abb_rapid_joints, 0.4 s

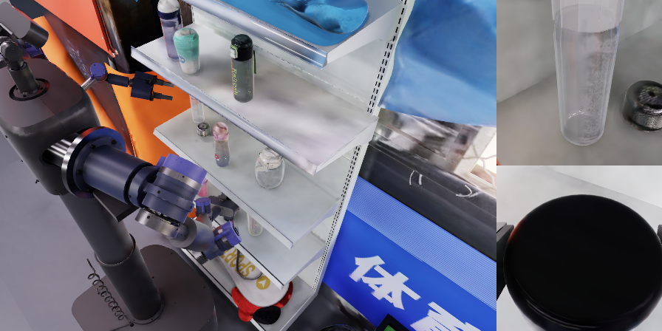R joints 118 -91 -144 -36 -63 20 103, 491 -65 181, 75 38 -54, 45 -89 1, 59. L joints 87 90 -108 -105 -54 56 52, 536 358 557, 71 -63 -31, -66 -75 1, 90. Camera -194 -886 1601, 47 47 -75, 71 -71 0
T_ROB_R: MoveAbsJ [117.8,-91.3,-143.6,-35.5,-62.7,20.0,102.9], vmax, fine, tool0;
T_ROB_R: g_MoveTo 58.6;
T_ROB_L: MoveAbsJ [87.1,89.8,-108.3,-104.7,-53.7,55.8,52.4], vmax, fine, tool0;
T_ROB_L: g_MoveTo 90.0;

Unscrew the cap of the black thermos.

T_ROB_R: MoveAbsJ [106.6,-86.4,-135.5,-57.4,-47.2,25.1,76.6], vmax, fine, tool0;
T_ROB_R: g_MoveTo 18.7;
T_ROB_L: MoveAbsJ [86.9,90.0,-108.1,-104.8,-53.2,55.9,51.6], vmax, fine, tool0;
